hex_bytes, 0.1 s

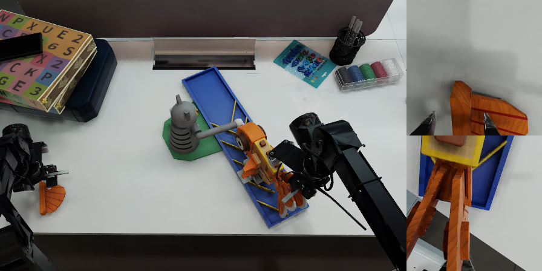R 221 777 265, 1 100 -2, 76 0 64, 4. L -477 905 320, -18 98 -3, 95 18 24, 37. Camera 938, -2 88 47, 100 2 0

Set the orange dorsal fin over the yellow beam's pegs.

7FC7FE7FE800800800FFF800800800800800800942
